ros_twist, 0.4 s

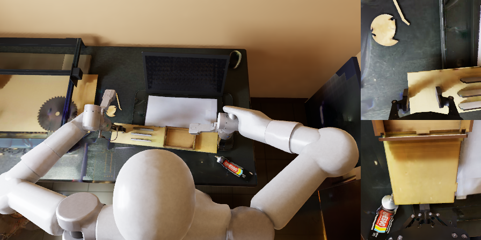R 354 -207 52, 0 2 -100, 100 -7 0, 0. L 392 252 62, 16 -12 -98, -5 -99 11, 48. Camera -2 -41 1221, 36 1 -93, 3 -100 0

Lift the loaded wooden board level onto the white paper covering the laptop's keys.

right_twist: {linear: {x: 0.069, y: -0.058, z: 0.002}, angular: {x: 0.00, y: -0.01, z: 0.04}}
right_gripper: {position: 0.000}
left_twist: {linear: {x: 0.048, y: -0.056, z: 0.001}, angular: {x: 0.02, y: -0.01, z: 0.04}}
left_gripper: {position: 0.046}
